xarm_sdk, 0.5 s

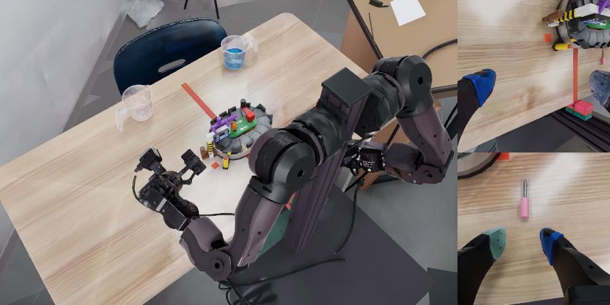R 165 -129 46, 68 -7 -73, -10 -99 0, 33. L 239 242 155, 41 -52 -75, -7 -84 54, 93. Camera -261 462 1105, 43 -31 -85, -59 -81 0
right.set_servo_cartesian([164.6, -128.7, 45.9, 179.9, -43.1, -5.7])
right.set_gripper_position(304)
left.set_servo_cartesian([238.8, 242.3, 154.8, 144.1, -22.4, 10.7])
left.set_gripper_position(847)

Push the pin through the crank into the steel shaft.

right.set_servo_cartesian([179.8, -129.8, 25.0, 179.3, -42.9, -5.8])
right.set_gripper_position(305)
left.set_servo_cartesian([239.0, 242.3, 154.8, 144.0, -22.5, 10.8])
left.set_gripper_position(850)
